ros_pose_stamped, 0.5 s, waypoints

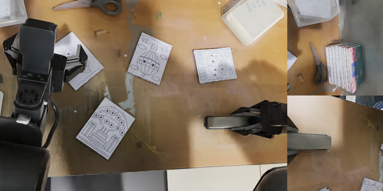R 195 -252 38, 0 50 -86, 100 0 0, 31. L 363 225 132, 81 -12 -57, -15 -99 0, 107. Camera 147 200 706, 17 -27 -95, -4 -96 27
right_pose: {position: {x: 0.1952, y: -0.2518, z: 0.0384}, orientation: {x: -0.683, y: -0.682, z: -0.183, w: 0.185}}
right_gripper: {position: 0.0310}
left_pose: {position: {x: 0.3626, y: 0.2249, z: 0.1316}, orientation: {x: 0.883, y: -0.064, z: 0.463, w: 0.034}}
left_gripper: {position: 0.1066}

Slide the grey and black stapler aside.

right_pose: {position: {x: 0.2053, y: -0.2889, z: 0.0285}, orientation: {x: -0.683, y: -0.683, z: -0.180, w: 0.184}}
right_gripper: {position: 0.0238}
